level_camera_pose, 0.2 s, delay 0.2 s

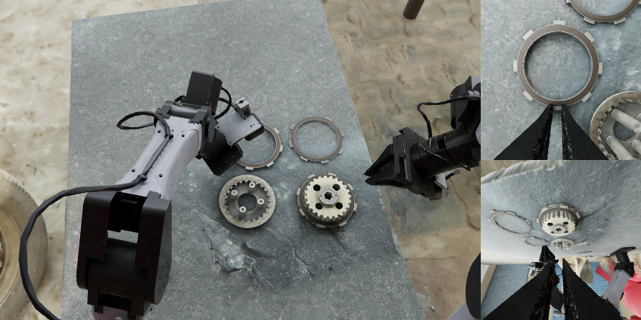R 229 678 310, -63 78 4, -8 -1 -100, 15. L -20 793 411, 35 91 22, 55 -1 -83, 15. Camera 808, 0 89 45, 100 0 0
R557669328437578504492499400015 L495698353535591522555499417015

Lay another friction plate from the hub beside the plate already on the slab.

R557670328437578504491498400015 L495698353535591522555499417029
